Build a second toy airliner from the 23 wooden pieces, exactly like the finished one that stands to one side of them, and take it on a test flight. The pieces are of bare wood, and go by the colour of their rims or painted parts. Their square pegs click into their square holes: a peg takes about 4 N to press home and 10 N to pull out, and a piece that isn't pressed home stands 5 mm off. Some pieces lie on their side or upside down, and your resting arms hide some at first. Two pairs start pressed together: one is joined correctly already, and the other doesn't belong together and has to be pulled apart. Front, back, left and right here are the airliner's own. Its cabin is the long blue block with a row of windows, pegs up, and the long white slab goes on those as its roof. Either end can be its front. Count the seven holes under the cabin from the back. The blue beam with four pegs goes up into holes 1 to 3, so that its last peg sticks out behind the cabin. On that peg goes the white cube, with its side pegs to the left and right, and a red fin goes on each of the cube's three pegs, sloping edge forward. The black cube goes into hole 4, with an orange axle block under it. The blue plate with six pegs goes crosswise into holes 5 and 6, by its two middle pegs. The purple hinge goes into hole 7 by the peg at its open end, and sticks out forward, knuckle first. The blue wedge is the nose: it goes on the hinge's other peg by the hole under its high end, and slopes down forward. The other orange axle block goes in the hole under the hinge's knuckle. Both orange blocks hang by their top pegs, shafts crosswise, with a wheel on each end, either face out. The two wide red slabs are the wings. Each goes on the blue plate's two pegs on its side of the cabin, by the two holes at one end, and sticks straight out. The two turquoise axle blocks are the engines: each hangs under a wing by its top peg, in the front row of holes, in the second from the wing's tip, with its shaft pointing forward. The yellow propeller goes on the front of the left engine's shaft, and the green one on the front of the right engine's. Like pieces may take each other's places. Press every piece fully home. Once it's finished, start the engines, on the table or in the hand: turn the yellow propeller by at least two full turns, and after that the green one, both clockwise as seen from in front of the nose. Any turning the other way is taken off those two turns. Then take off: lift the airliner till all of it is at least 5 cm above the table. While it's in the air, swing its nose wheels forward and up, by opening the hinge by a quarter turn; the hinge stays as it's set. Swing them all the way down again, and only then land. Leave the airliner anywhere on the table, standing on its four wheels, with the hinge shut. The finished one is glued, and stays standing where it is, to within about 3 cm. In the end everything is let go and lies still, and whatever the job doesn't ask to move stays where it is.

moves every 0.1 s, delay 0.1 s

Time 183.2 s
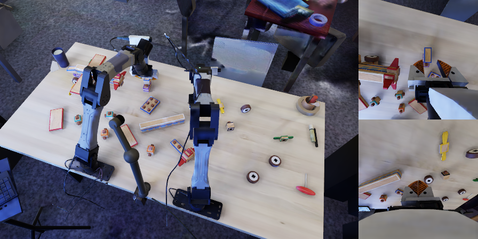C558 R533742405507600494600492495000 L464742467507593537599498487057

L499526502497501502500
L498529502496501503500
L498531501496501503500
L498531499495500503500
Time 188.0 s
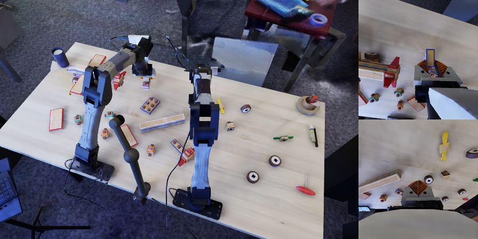C558 R533742405507600494600492495000 L463741466504594533600498494031

L498475455495474499490
L495482456496473500490
L491490456496471500490
L488496455496470501490
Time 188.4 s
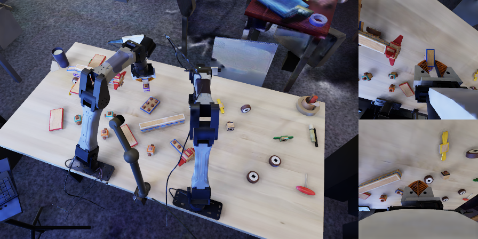C558 R533742405507600494600492495000 L464732453499596529598496517031

L486500456497470502490
L486501458498470503490
L485503459500470503490
L483505460501470504490
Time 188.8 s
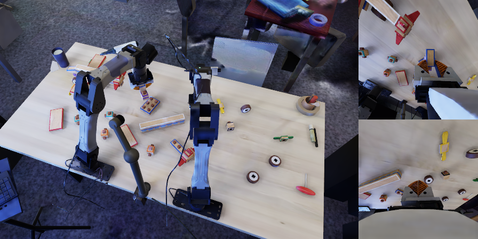C558 R533742405507600494600492495000 L461732440491597523590498543031

L481509460502470504490
L481510463504470504490
L480515465505472504490
L481517468506473504490
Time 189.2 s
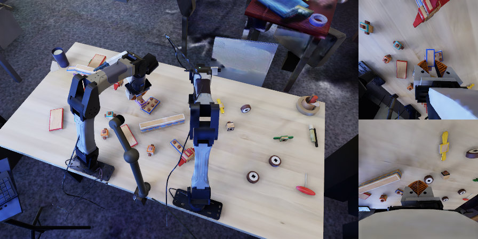C558 R533742405507600494600492495000 L456734428482596520576501565031

L483521475506477504490
L487521482506481503490
L489520487505486503490
L493513493505490503490
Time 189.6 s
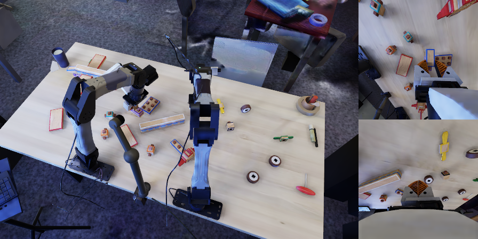C558 R533742405507600494600492495000 L451741419476595518560501580031

L495511496504494502490
L496511498503497502490
L494513496502498503490
L494512496501499503490
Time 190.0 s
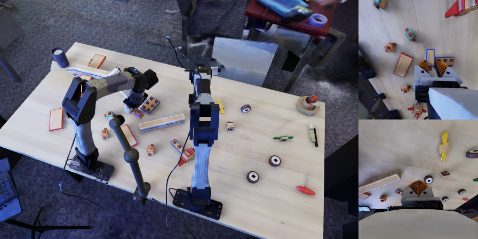C558 R533742405507600494600492495000 L451744419475595519555498583031

L495512496501499503490
L495512496501499503490
L494513495501499504490
L494511495500500504490
